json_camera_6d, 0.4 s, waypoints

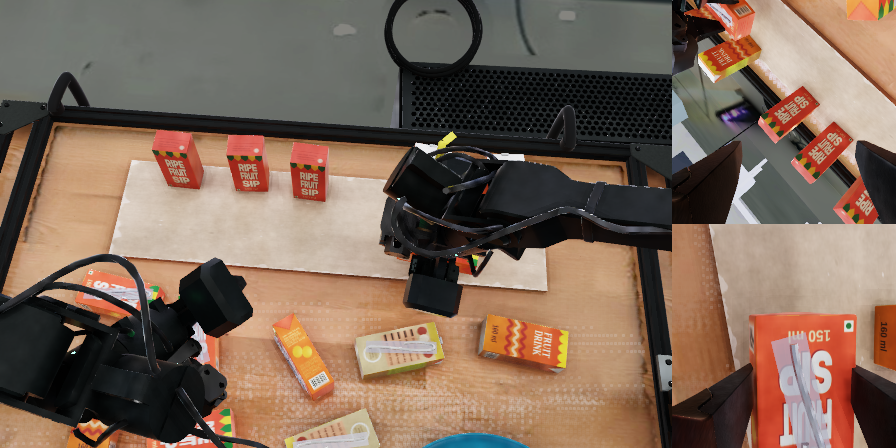R 116 23 848, -19 13 97, 23 -96 17, 44. L -121 73 685, 49 -31 82, -69 44 58, 56. Camera 848, 1 -42 -91
{"right": {"position": [0.116, 0.023, 0.848], "rotation": [-0.954, -0.255, -0.154, 0.229, -0.958, 0.171], "gripper": 0.044}, "left": {"position": [-0.121, 0.073, 0.685], "rotation": [0.540, 0.842, 0.002, -0.688, 0.440, 0.577], "gripper": 0.056}}

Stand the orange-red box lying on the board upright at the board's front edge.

{"right": {"position": [0.047, 0.001, 0.802], "rotation": [-0.645, -0.762, -0.058, 0.694, -0.616, 0.372], "gripper": 0.029}, "left": {"position": [-0.121, 0.073, 0.685], "rotation": [0.547, 0.837, -0.002, -0.682, 0.447, 0.579], "gripper": 0.055}}
